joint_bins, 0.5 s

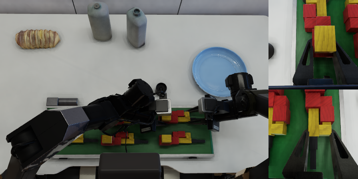R joints 2 102 -41 25 50 -83, 217 -194 49, 0 77 -63, 100 0 0, 31. L joints -58 121 -71 -5 -25 23, 209 -107 51, 1 -76 -65, -100 -1 0, 28. Camera 1 2 865, 35 -2 -94, 0 -100 2

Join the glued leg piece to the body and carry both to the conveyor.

128 129 129 126 128 128 114 127 128 128 128 130 128 111
